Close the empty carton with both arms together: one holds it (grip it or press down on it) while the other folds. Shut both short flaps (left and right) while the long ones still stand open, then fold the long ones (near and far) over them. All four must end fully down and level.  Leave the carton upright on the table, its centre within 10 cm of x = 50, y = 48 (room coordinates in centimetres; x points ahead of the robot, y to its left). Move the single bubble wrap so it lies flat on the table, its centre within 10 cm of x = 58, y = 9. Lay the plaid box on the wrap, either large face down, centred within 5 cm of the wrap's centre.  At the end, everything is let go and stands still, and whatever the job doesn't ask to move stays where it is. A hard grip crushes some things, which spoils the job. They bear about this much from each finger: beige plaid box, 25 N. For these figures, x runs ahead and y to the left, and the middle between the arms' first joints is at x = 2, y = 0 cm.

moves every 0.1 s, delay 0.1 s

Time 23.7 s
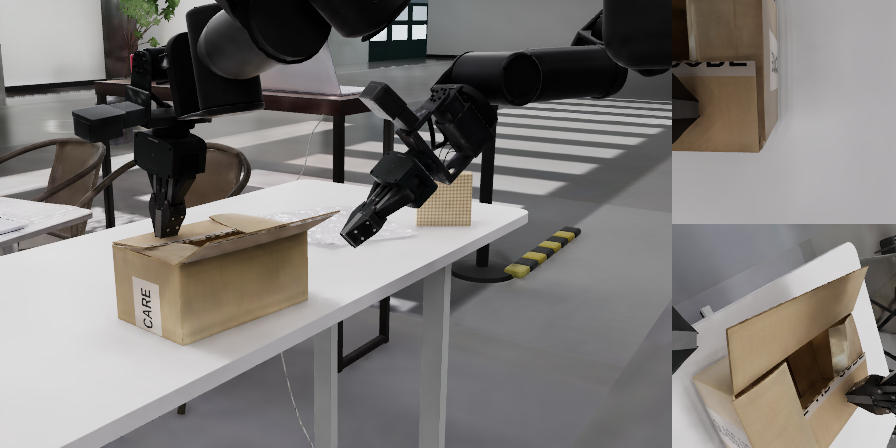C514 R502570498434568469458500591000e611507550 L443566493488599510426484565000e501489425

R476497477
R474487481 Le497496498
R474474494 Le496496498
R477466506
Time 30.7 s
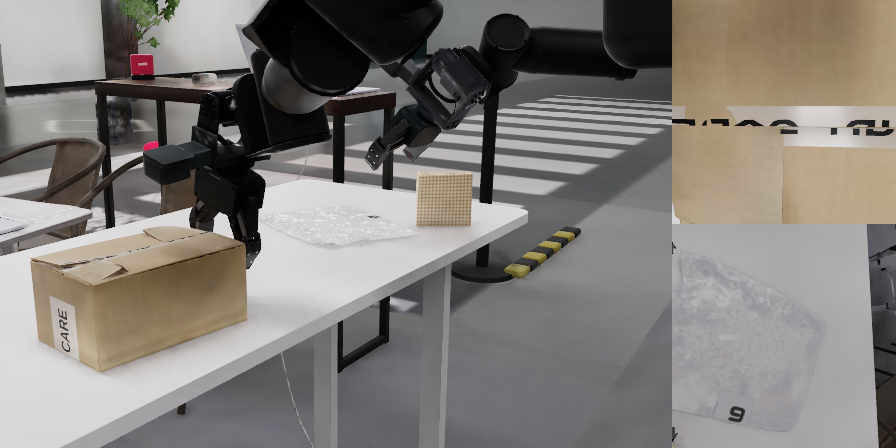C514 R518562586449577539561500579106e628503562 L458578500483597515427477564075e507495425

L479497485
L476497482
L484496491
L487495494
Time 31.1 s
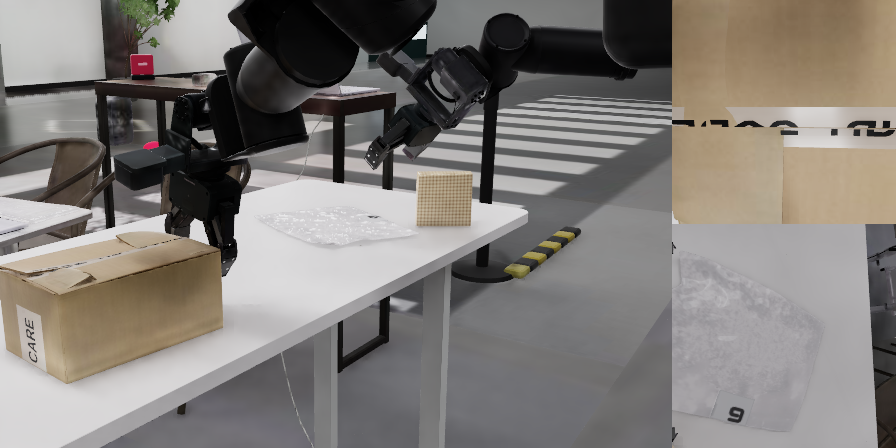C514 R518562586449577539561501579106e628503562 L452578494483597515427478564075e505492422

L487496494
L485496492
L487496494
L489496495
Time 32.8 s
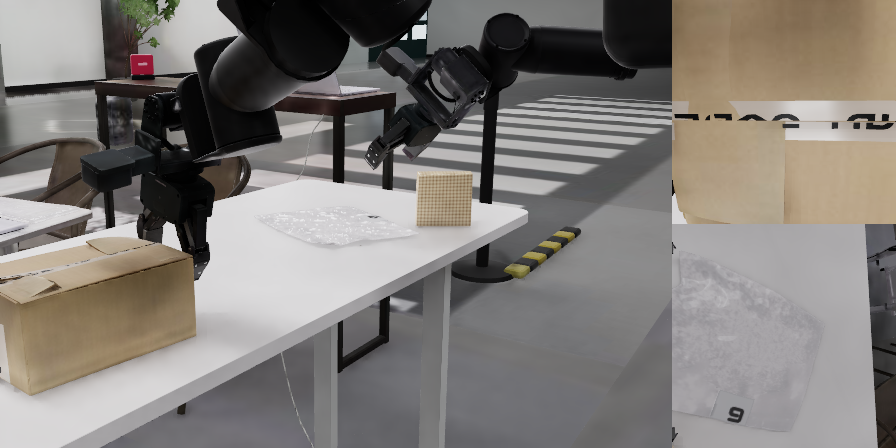C514 R518562586449577539561501579106e628503562 L444577488482597516427476564075e504491420

hold
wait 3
R493513504 L508488503502500502500
R487525508 L515475506503500504500
R487525508 L517476506503501503500
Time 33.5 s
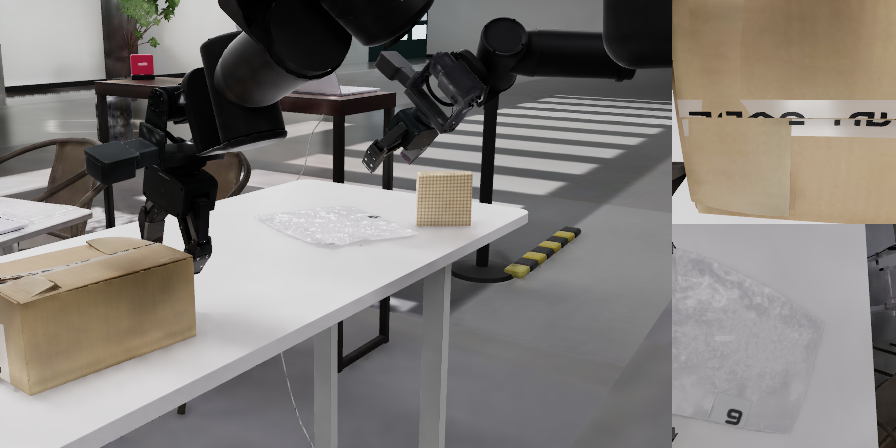C514 R516565587449576539561501579106e626503561 L446573489480596517427473563075e505490417

R486523508 L515475499505501505500
R485524508 L513471492507501508500
R486525507 L513470488507501508500
R486524508 L514471487507500508500
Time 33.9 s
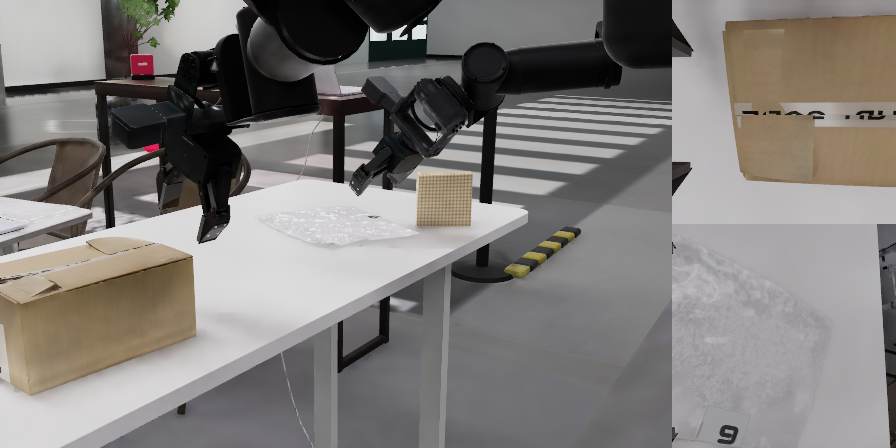C514 R511575590449577539561501579106e618504560 L451561489471592526431461561075e507487407

R487522508 L513473488507500507500e513489470
R488518506 L512478489505501505500e512490475
R490515505 L509483491504500505500
R494508503 L506492495502500503500
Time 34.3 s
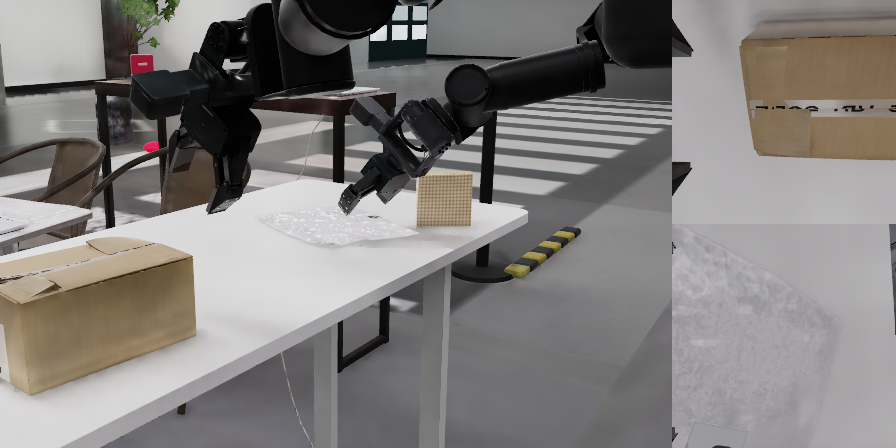C514 R506584593449577539562501579106e610503559 L454550485461586534436449557075e511483396

R496507503 L504499498
R495509503
R495510502
R495508502
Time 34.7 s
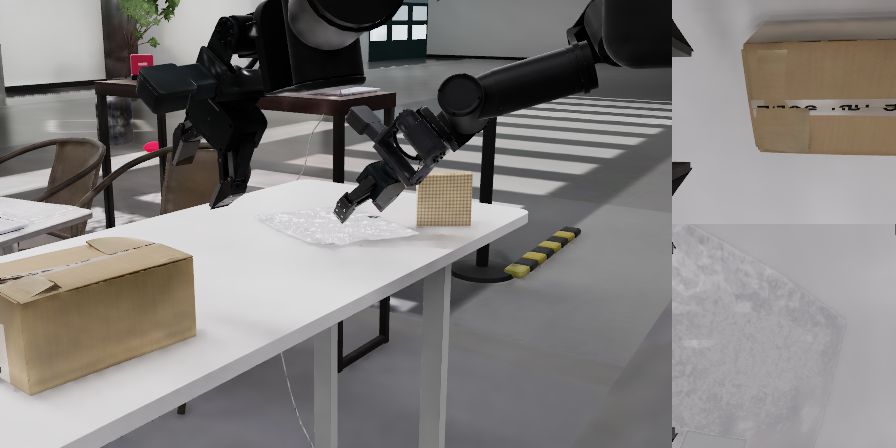C514 R504588594449577539562501579106e606503558 L456549484460585535437447556075e512481394

R496506502e490495504
R496506502e490495505
R497506505
R497506504
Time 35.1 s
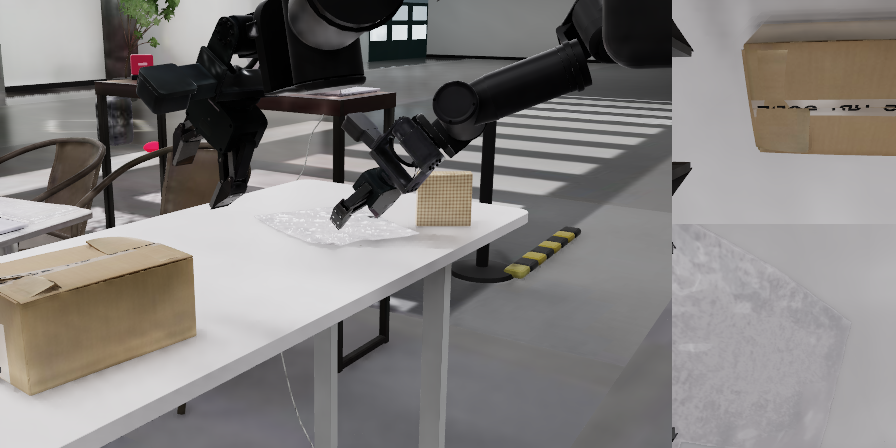C514 R503591595449577539562501579106e602501558 L456549484460585535437447556075e512481394

R497503501
R498501500
hold
hold
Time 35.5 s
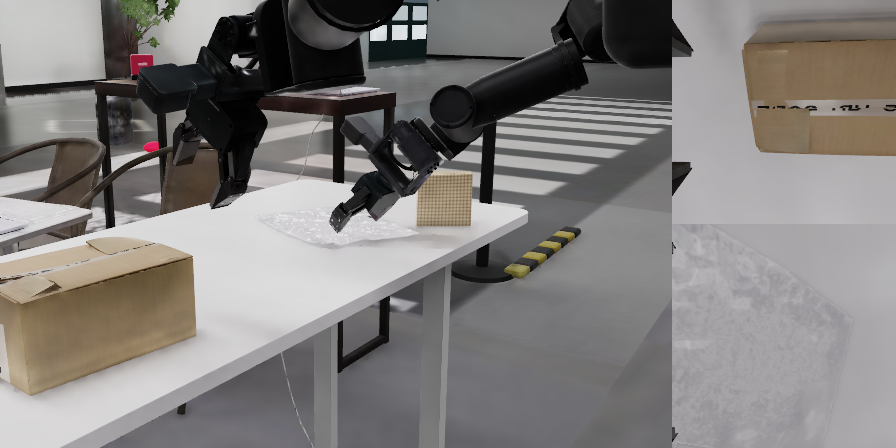C514 R502592596449577539562501579106e600501558 L456549484460585535437447556075e512481394

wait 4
R500502500
R500505500
R500505500
R500505500
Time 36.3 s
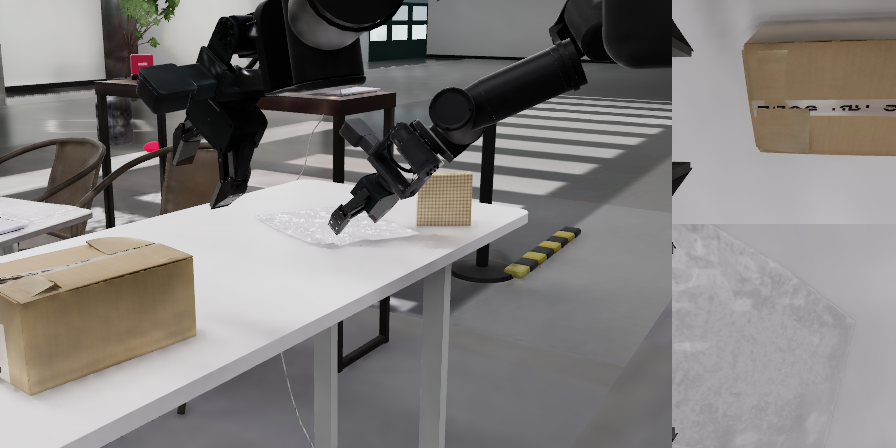C514 R502593596449577539561501579106e599501557 L456549484460585535437447556075e512481394

R500506500
R501505500
R501505500
R500506500
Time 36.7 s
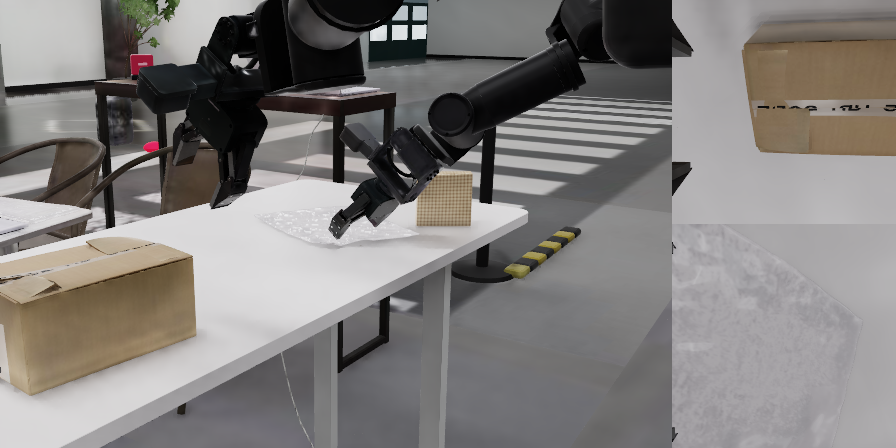C514 R502595596449576539561501579106e597500557 L456549484460585535437447556075e512481394

R501506499e493496502
R500500500
R500500500500500500500
hold
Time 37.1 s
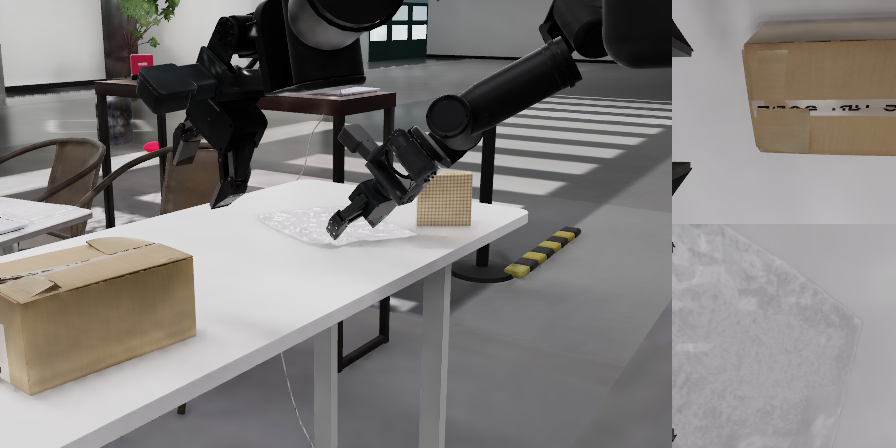C514 R501595596448576539562501579107e595499557 L456549484460585535437447556075e512481394

hold
R501503499
R501503499499501500500
R497503485499497500500
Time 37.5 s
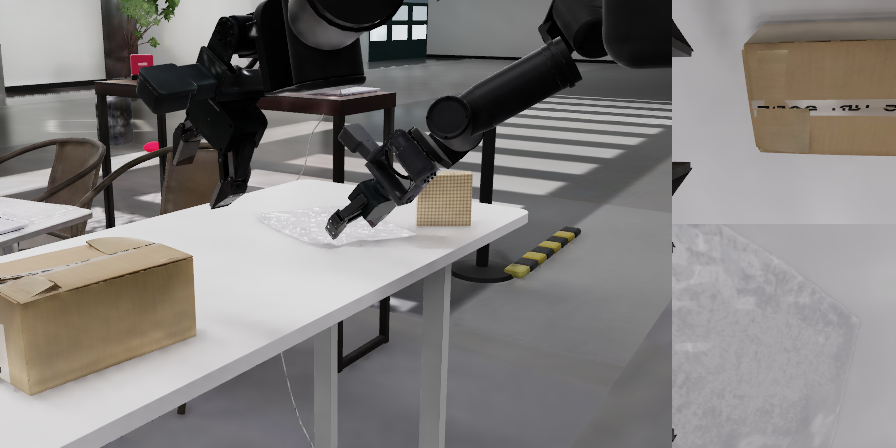C514 R501595596448575540562502578107e595500557 L456549484460585535437447556075e512481394

R492502470499493500500
R493503471499493500500
R494504471499493499500
R493504467500492499500
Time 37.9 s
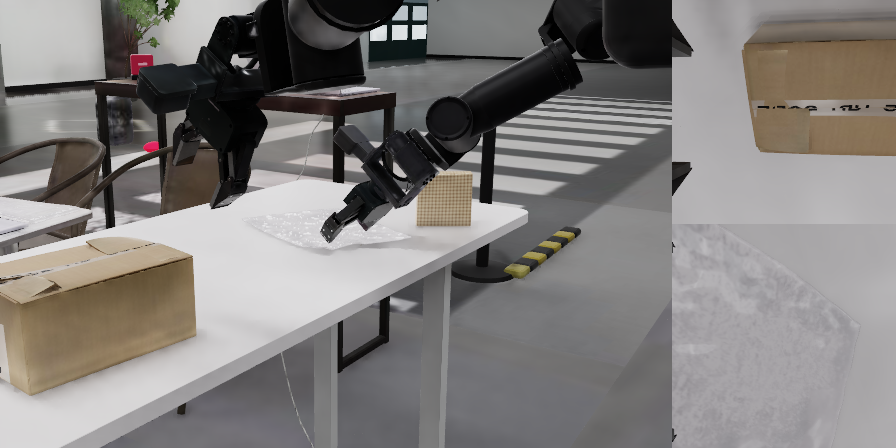C514 R498595588445575536556502583107e595500555 L456549484460585535437447556075e512481394

R494503471499493500500
R494503470499493499500
R493504467500491499500
R494503471499493499500
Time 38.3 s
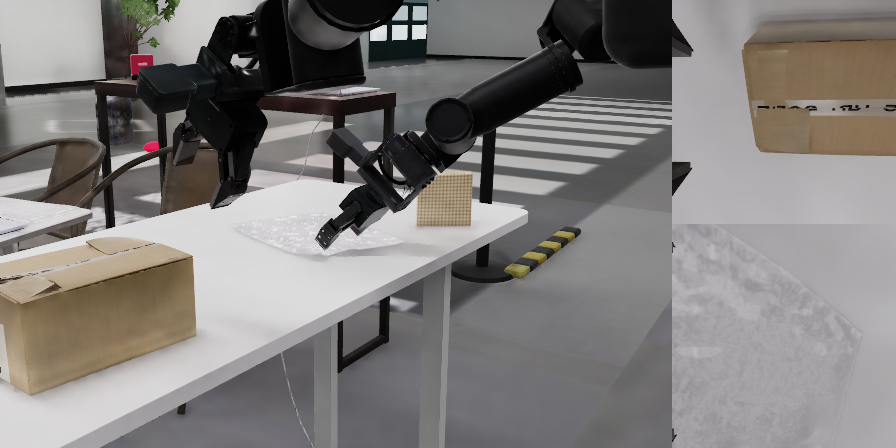C514 R494595577441575530548502588107e595501553 L456549484460585535437447556075e512481394

R494503471499493499500
R493503468500492499500
R493503471499493500500
R494503473499493499500
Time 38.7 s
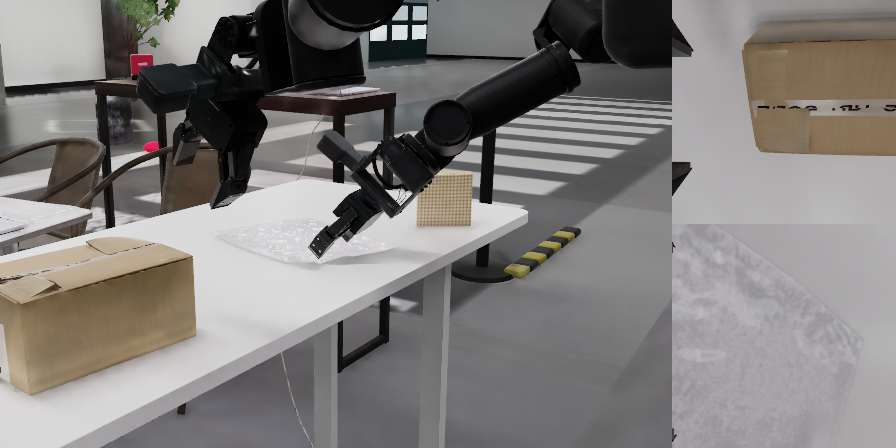C514 R490595566438575524538502592107e593501551 L456549484460585535437447556075e512481394

R495504474500493499500e492497498
R494503472500493499500e492497498
R499504485501495499500
R500503488500497499500
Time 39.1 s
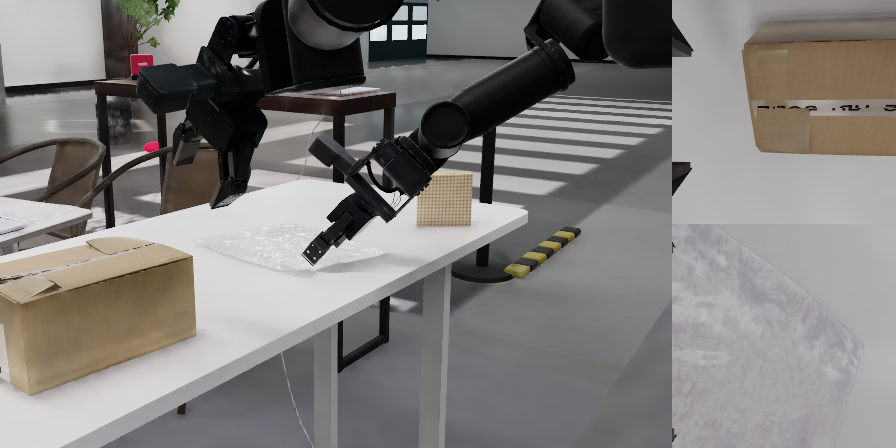C514 R487595556436575518530502595107e590500549 L456549484460585535437447556075e512481394

R499503487500497499500
R498503485499496499500
R499503488499497499500
R501503492500498499500
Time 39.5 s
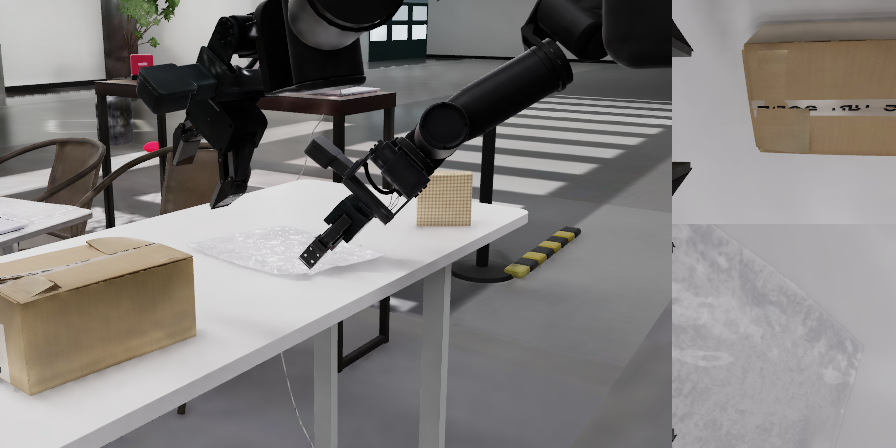C514 R486595552436575515527503596107e589500548 L456549484460585535437447556075e512481394

R500503491500497499500
R500503491
R500503491500498499500
R501503492
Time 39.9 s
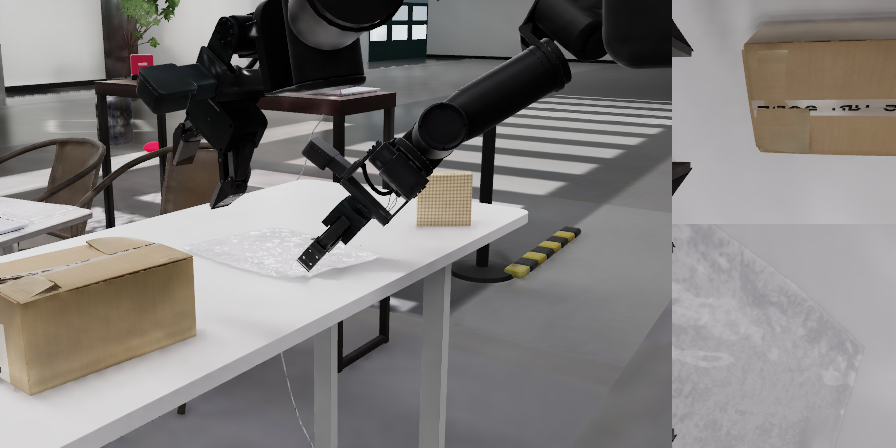C514 R485595549435575514524503597107e588500547 L456549484460585535437447556075e512481394

R502503495e497497503
R503503498e497497504
R504504502
R503503504
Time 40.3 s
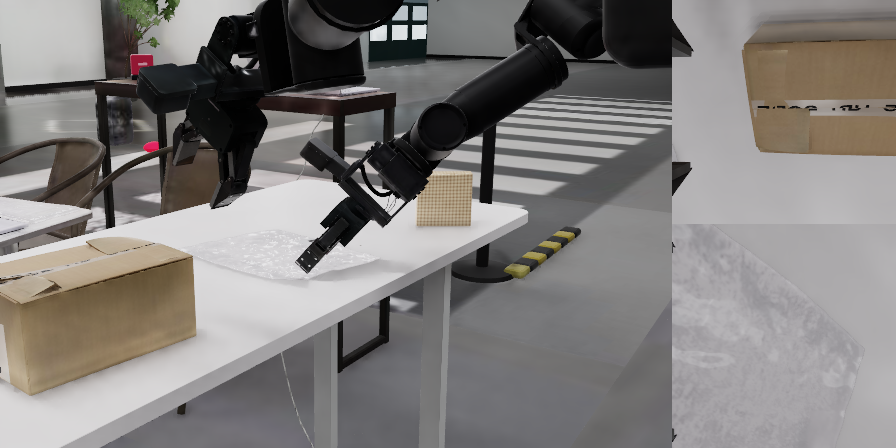C514 R484595546435575513523503597107e587499548 L456549484460585535437447556075e512481394

R503503504
R503503503
R503503502
R503503502
R503503502
R510484506
R518466509500499499500
R521466515500498500492
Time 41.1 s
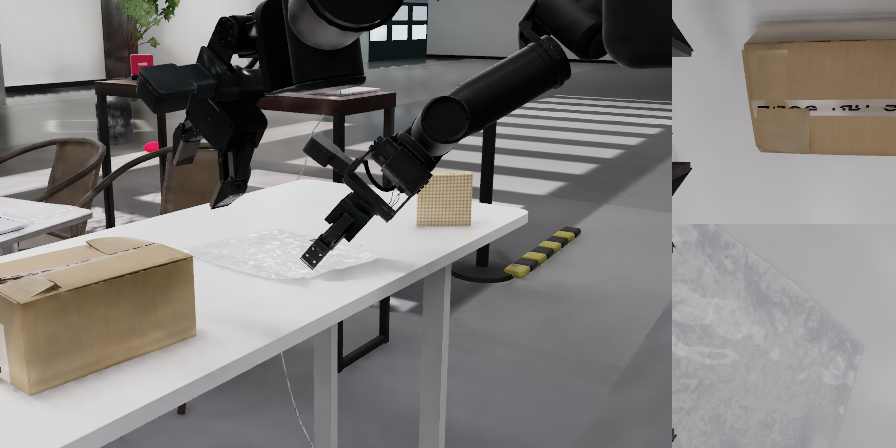C514 R488591548437576513523502597107e591499552 L456549484460585535437447556075e512481394

R524476517500498500492
R527482518500499499494
R527484519500499499492
R526484519500498500494
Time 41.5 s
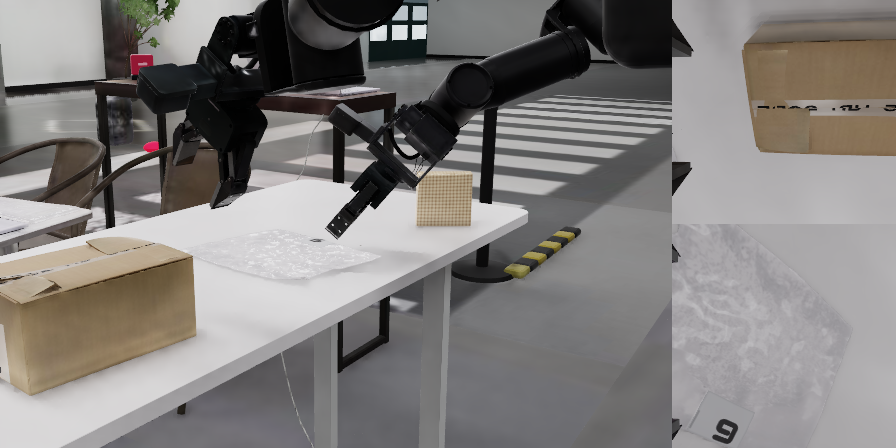C514 R499581555437577511520502598099e606497567 L456549484460585535437447556075e512481394

R528485520
R517490512
R517490512501499499494
R522486514500498499494
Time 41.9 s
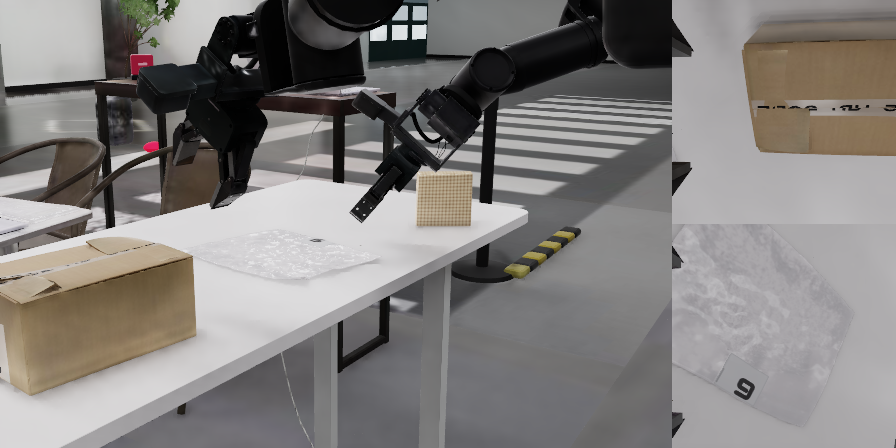C514 R507576560438578510518502598093e616494575 L456549484460585535437447556075e512481394

R528485522501499499495
R517491513
R517490512500499500493
R523486514500499500493
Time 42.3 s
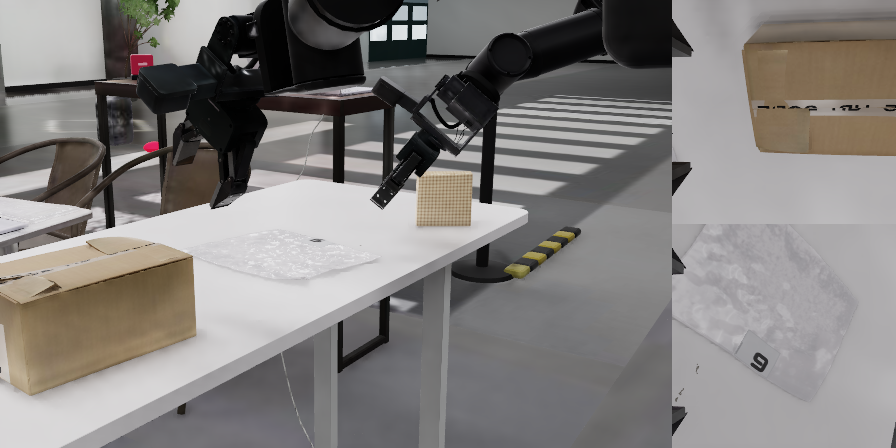C514 R515572566438578509517501599088e623490580 L456549484460585535437447556075e512481394

R529485522501499499495e529486511
R517491512e518493505
R516490513500500499494
R522487514500499499494
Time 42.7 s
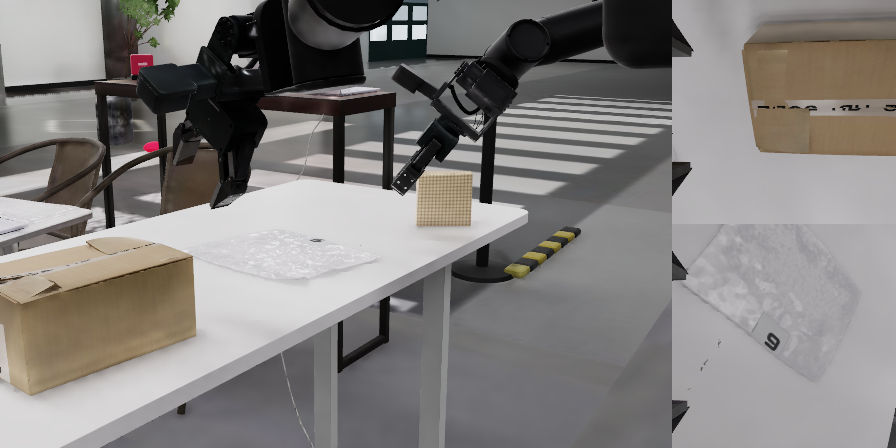C514 R525567572440579508515502599081e633484584 L456549484460585535437447556075e512481394

R528484521501499499495
R517490512
R516490513500499500494
R522487515500498500494
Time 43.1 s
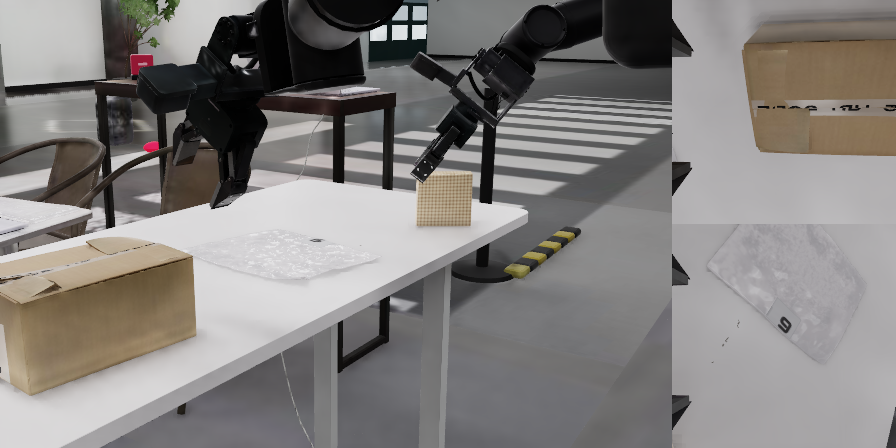C514 R532563578440580508514501599076e639478587 L456549484460585535437447556075e512481394

R529485523
R517491512
R516496514500499499500
R521496519
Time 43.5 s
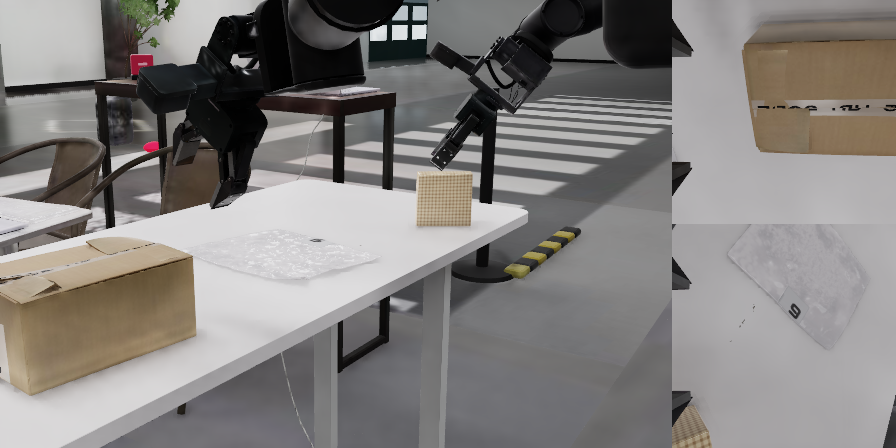C514 R541559584441580507512501599072e646470590 L456549484460585535437447556075e512481394

R527496528501499499500
R527499527
R526500528501499499500
R525502527501499498500
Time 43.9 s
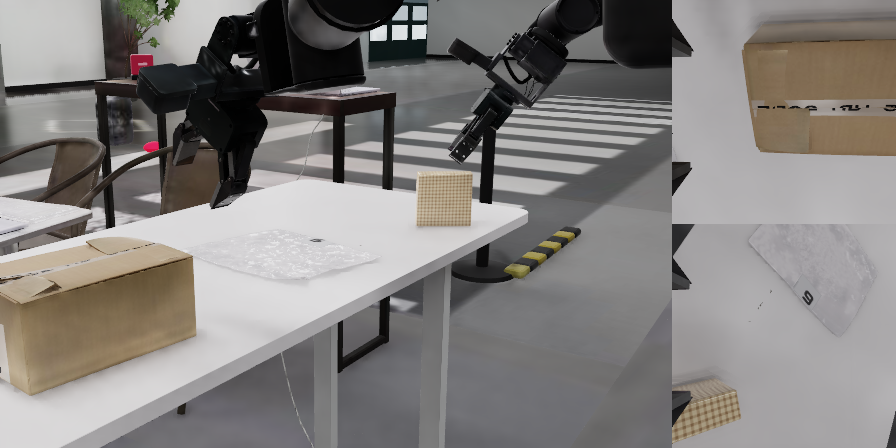C514 R551558593441581505510501599072e652463591 L456549484460585535437447556075e512481394

R517501518
R514501514501499499500
R513501513
R513501515
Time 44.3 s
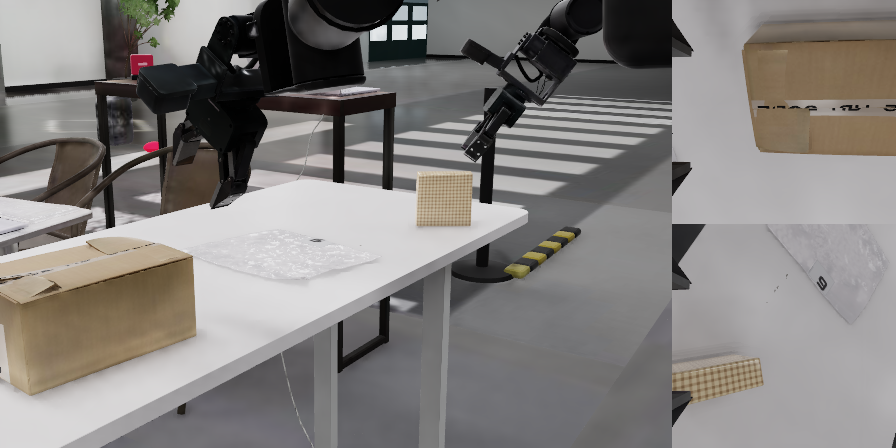C514 R557558600443582505508500600072e655459591 L456549484460585535437447556075e512481394

R510501511
R508501509
R507500507500499499500
R507500506
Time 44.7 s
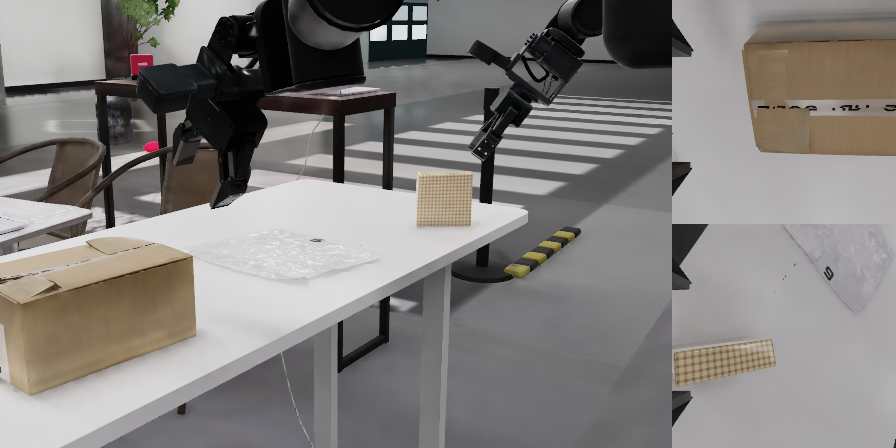C514 R562559604443582504508501600072e656457591 L456549484460585535437447556075e512481394

R505500507
R505500507
R505500506
R504500504
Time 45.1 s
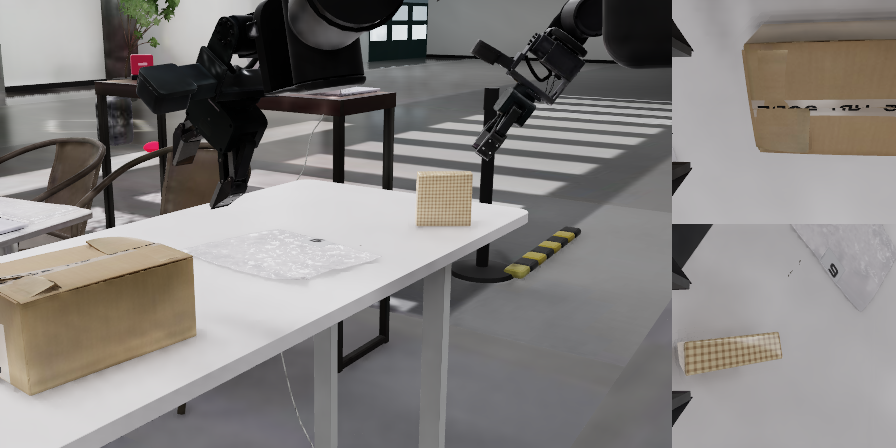C514 R563559607443582504508500600072e657456591 L456549484460585535437447556075e512481394

R502500502
hold
hold
R497508507501494500500
R495516513501488501500
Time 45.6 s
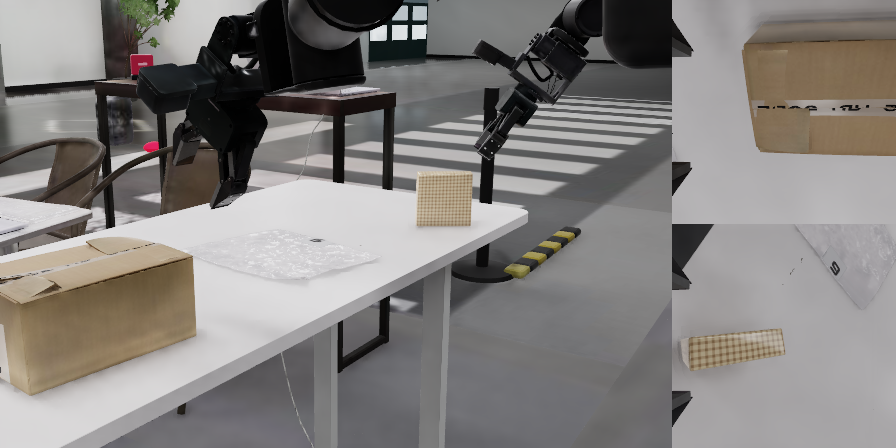C514 R564560608444583503506500600072e657456591 L456549484460585535437447556075e512481394

R489519511500492501490
R487518506500498501490
R486514501500499501493
R490511500500499500491
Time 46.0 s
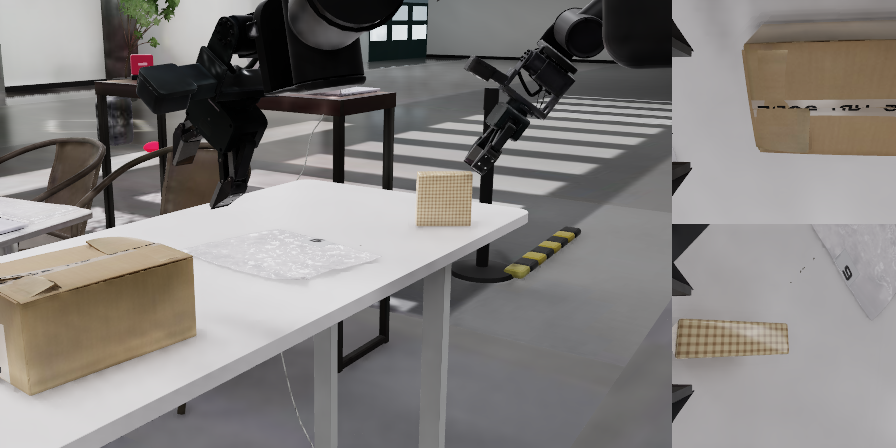C514 R560568611443582498496500600063e652464591 L456549484460585535437447556075e512481394

R491509500500499500492
R492507500500500501495
R493506499
R494505499
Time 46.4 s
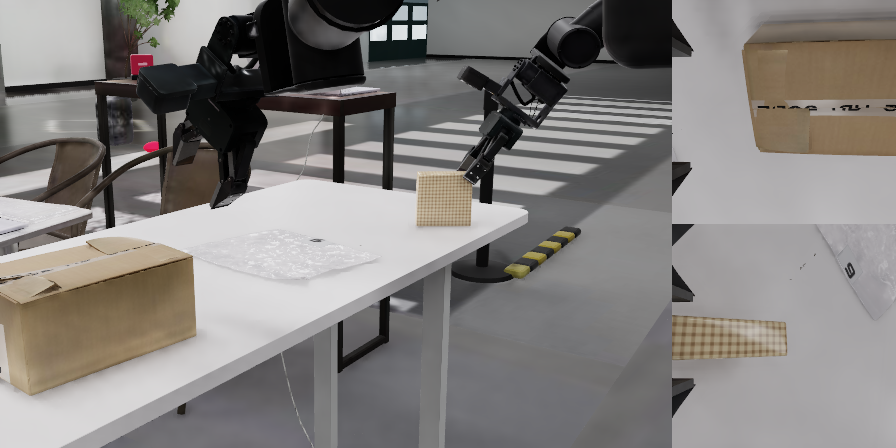C514 R558571611443582498496500600056e649467590 L456549484460585535437447556075e512481394

R494506499
R493505500
R494503499
R496501499
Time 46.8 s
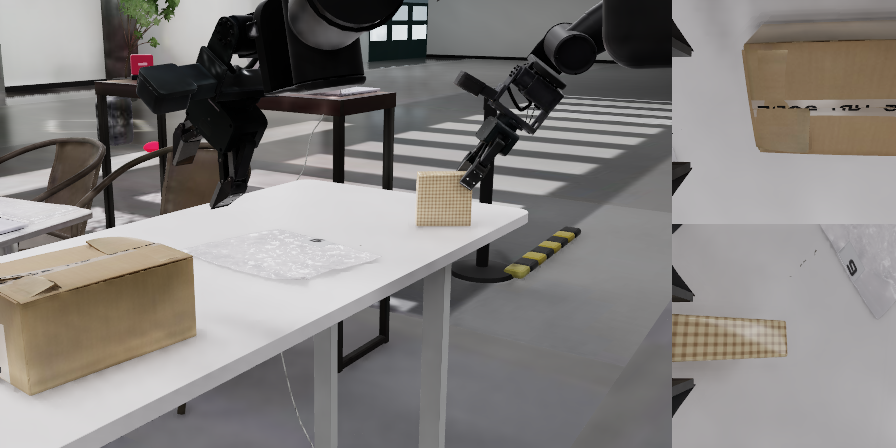C514 R556573611443582498496500600056e648469590 L456549484460585535437447556075e512481394

R498500500
R498499500
R498499500
R498499500
R498499500
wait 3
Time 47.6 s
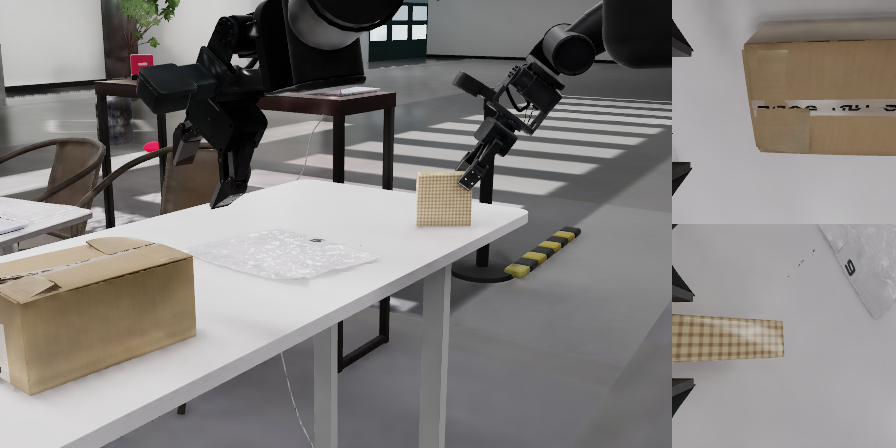C514 R556573611443582498496500600056e647470590 L456549484460585535437447556075e512481394

hold
R500500500500500500494
R500500500500500500494
R500500500500500500488
R500500500500500500488
R500500500500500500488
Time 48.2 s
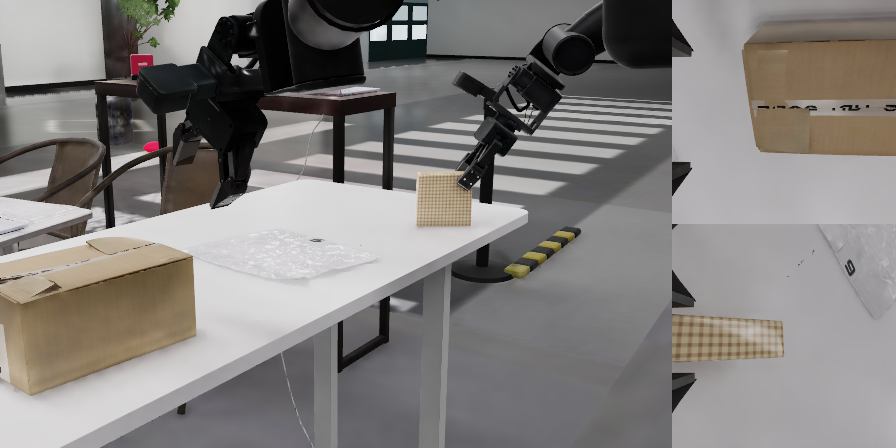C514 R556573611443582498496500600046e647470590 L456549484460585535437447556075e512481394

R500500500500500500488
R500500500500500500488
R500500500500500500488
R500500500500500500488
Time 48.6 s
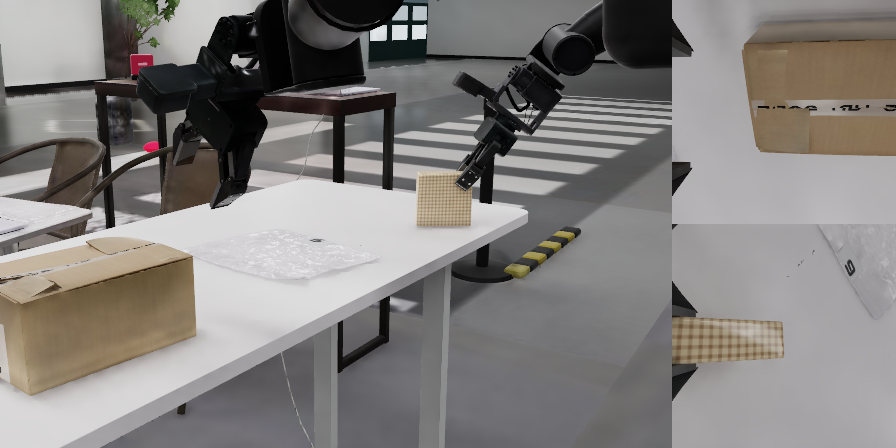C514 R556573611442582498496500600030e647470590 L456549484460585535437447556075e512481394

R500500500500500500488
R500500500500500500488
R500500500500500500488
R500500500500500500494
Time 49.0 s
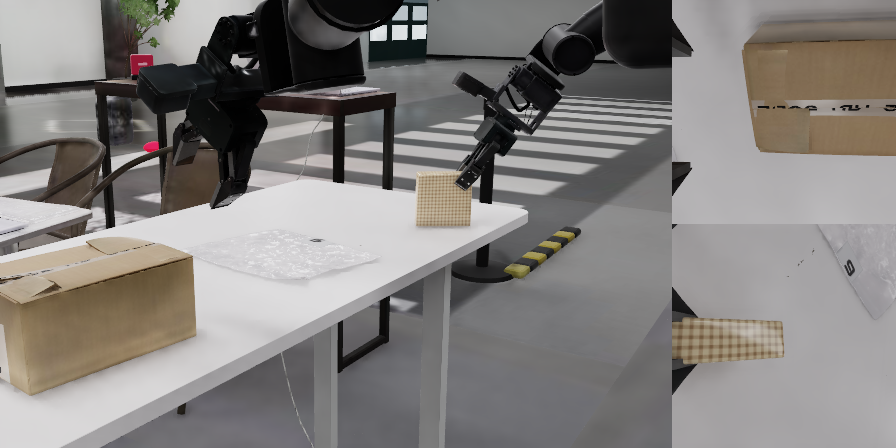C514 R556573611442582498496500600024e647470590 L456549484460585535437447556075e512481394

R500500500500500500494
R500500500500500500494
R500500500500500500504
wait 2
R501480497
R501460494
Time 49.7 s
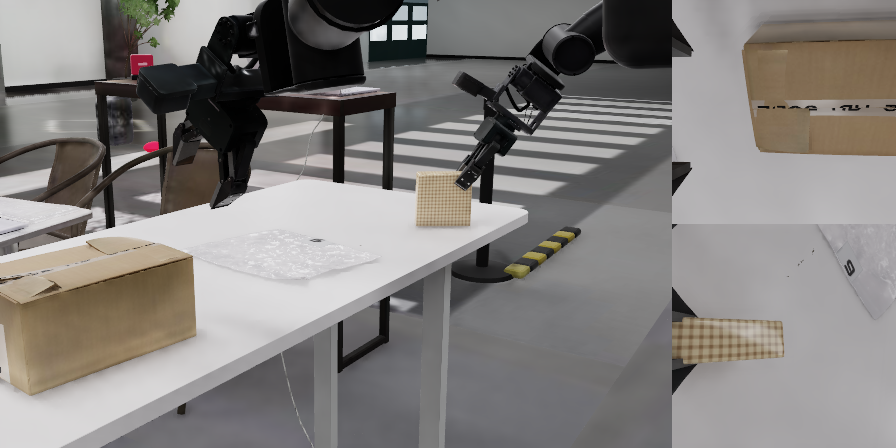C514 R556571610443582497496500600024e648468590 L456549484460585535437447556075e512481394

R499468499
R499488501
hold
hold
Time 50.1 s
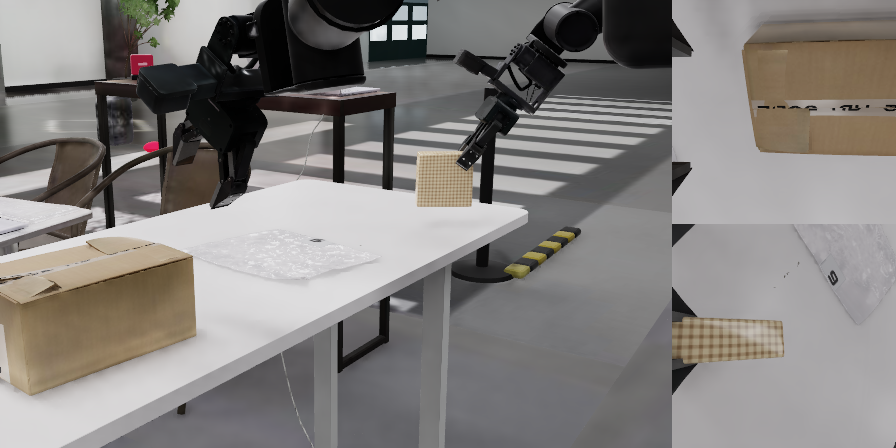C514 R556563609442582498496500600024e651463592 L456549484460585535437447556075e512481394

hold
R489501492505497501500
R476502484511495503500
R471501478510494504500
R472501477509494504500
R470502479511494505500
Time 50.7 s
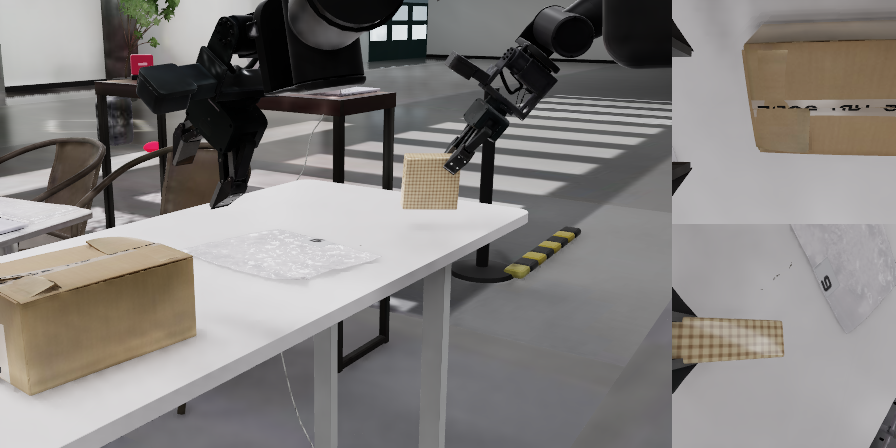C514 R548564604439579506490485598024e648467591 L456549484460585535437447556075e512481394

R472502478509494505500
R473502478510494504500
R471501479512494504500
R472501477509495504500
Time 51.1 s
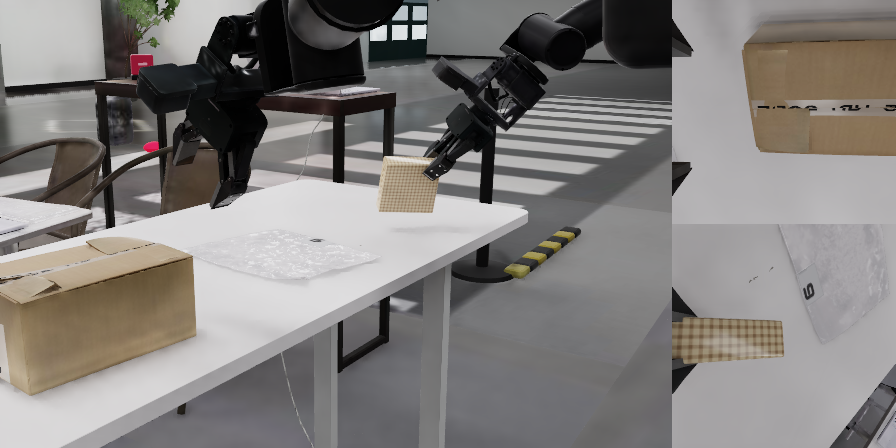C514 R537565597434574514483468593024e643473589 L456549484460585535437447556075e512481394

R472501479509495504500
R470502479511494505500
R472502479510494504500e484520489
R473503479510494503500e483520488
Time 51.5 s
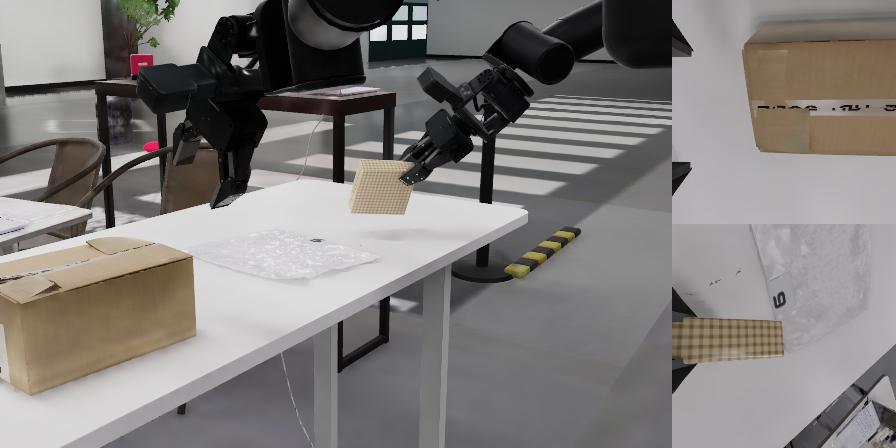C514 R524565588428566520478451584024e635481586 L456549484460585535437447556075e512481394

R472502479511495504500
R474503479510495504500
R473502480510495504500
R471502480512494504500
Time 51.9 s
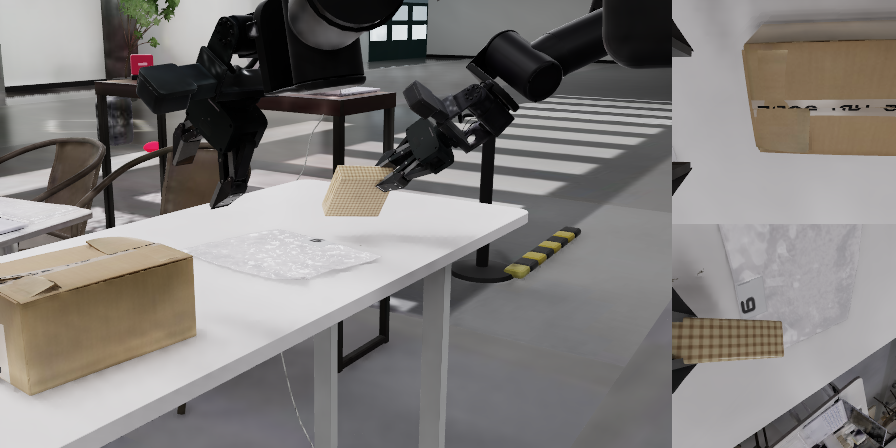C514 R515566581423559524476438575024e629487582 L456549484460585535437447556075e512481394

R473502479510494504500
R473502480510495504500
R471502481512495504500
R472501479510494504500
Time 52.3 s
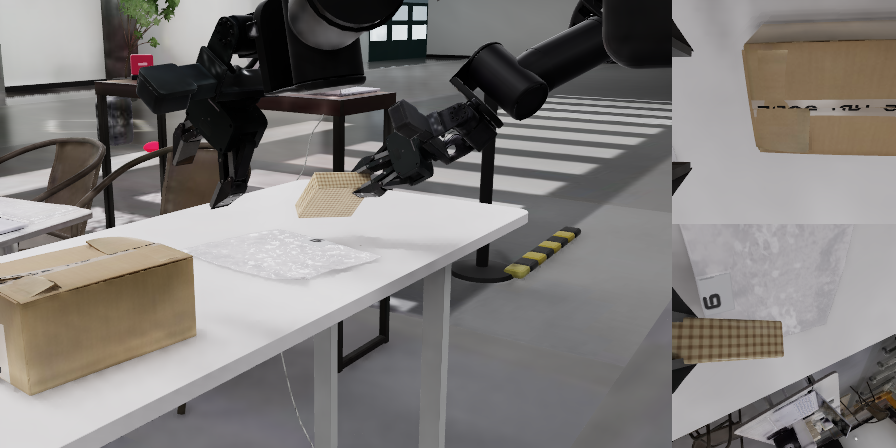C514 R503567573417549527475424560024e618493576 L456549484460585535437447556075e512481394

R473503480510494504500
R471505481512494504500
R475504481510495504500
R480509485509496503500e480509479
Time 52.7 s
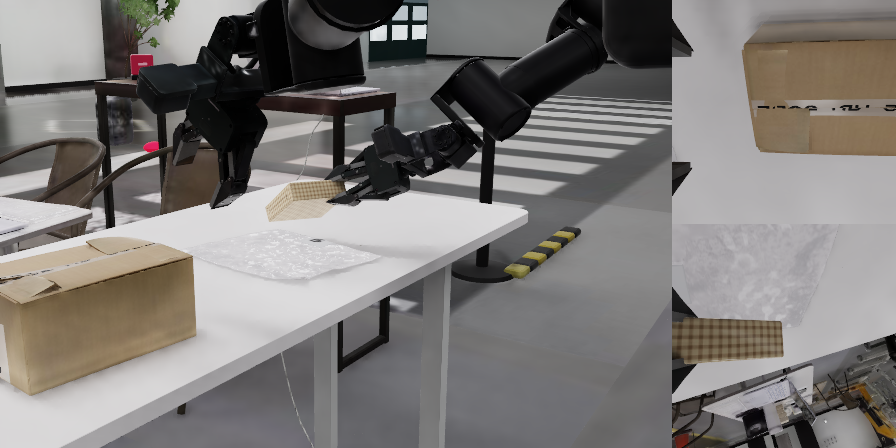C514 R492568565412540527475414545024e608497569 L456549484460585535437447556075e512481394

R484515490508496503500
R488518490506497502500
R491514493506497501500
R493511494504498501500
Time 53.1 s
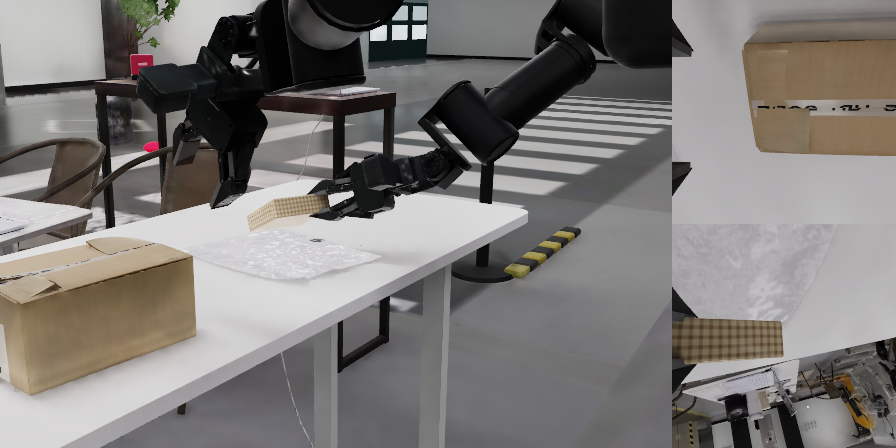C514 R488574562410534527476410536024e601499563 L456549484460585535437447556075e512481394

R494509497503499501500
R496508497
R496506496502499501500
R496506497
